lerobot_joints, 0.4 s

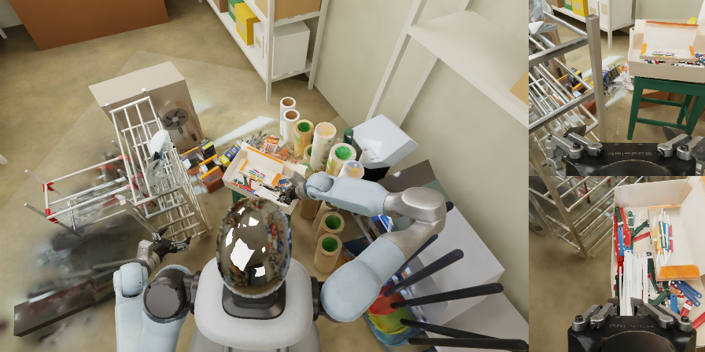R joints 37 42 -90 104 77 -30 -5, 499 -69 535, 28 45 -85, 89 -45 5, 18. L joints 108 -79 -72 -137 -16 34 42, 299 322 580, 79 -23 -57, -28 -96 1, 104. Camera -172 -21 1708, 56 2 -83, 5 -100 1
{"right_j1.pos": 36.6, "right_j2.pos": 42.0, "right_j3.pos": -89.7, "right_j4.pos": 103.7, "right_j5.pos": 76.7, "right_j6.pos": -30.3, "right_j7.pos": -5.0, "right_grip.pos": 18, "left_j1.pos": 108.0, "left_j2.pos": -79.5, "left_j3.pos": -72.5, "left_j4.pos": -136.6, "left_j5.pos": -15.6, "left_j6.pos": 33.9, "left_j7.pos": 42.3, "left_grip.pos": 100}

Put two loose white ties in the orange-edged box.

{"right_j1.pos": 31.8, "right_j2.pos": 51.8, "right_j3.pos": -90.7, "right_j4.pos": 89.3, "right_j5.pos": 80.0, "right_j6.pos": -27.7, "right_j7.pos": -10.9, "right_grip.pos": 15, "left_j1.pos": 108.0, "left_j2.pos": -79.5, "left_j3.pos": -72.5, "left_j4.pos": -136.6, "left_j5.pos": -15.6, "left_j6.pos": 33.9, "left_j7.pos": 42.3, "left_grip.pos": 100}
